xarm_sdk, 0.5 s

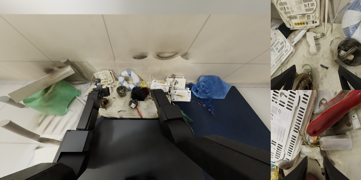R 557 -180 67, 36 -32 -88, -93 -10 -34, 25. L 544 287 200, 70 6 -71, 8 -100 -1, 69. Base. Camera 219 23 749, 51 1 -86, 0 -100 0
right.set_servo_cartesian([557.1, -179.9, 67.2, -158.6, -19.3, -91.2])
right.set_gripper_position(213)
left.set_servo_cartesian([543.5, 287.0, 199.7, -179.5, -44.6, 4.3])
left.set_gripper_position(590)
base.move(0.0, 0.0, 0.0)

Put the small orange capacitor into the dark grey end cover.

right.set_servo_cartesian([553.7, -187.1, 55.5, -159.7, -19.0, -91.6])
right.set_gripper_position(210)
left.set_servo_cartesian([543.8, 287.0, 200.0, -179.5, -44.6, 4.2])
left.set_gripper_position(592)
